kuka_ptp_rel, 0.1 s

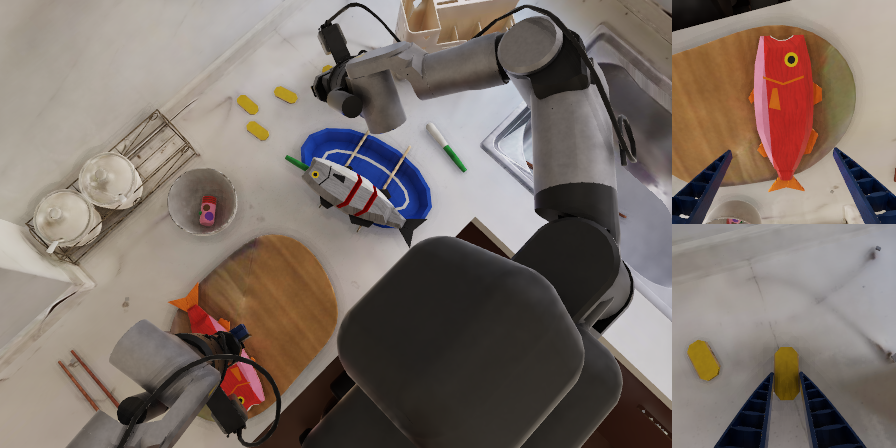R joints -71 -66 92 -88 -40 46 -1, 519 -336 212, 55 -17 -82, -29 -96 1, 25. L joints -88 78 -90 -135 -97 -68 23, 264 201 298, 0 0 -100, 19 98 0, 99. Camera 141 30 1240, 15 -15 -98, -70 -71 0

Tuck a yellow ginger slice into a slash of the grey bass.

R: PTP_REL {A1 0.16, A2 0.17, A3 0.06, A4 0.18, A5 0.04, A6 -0.09, A7 0.03}
R: GRIP(18.3)
L: GRIP(98.9)
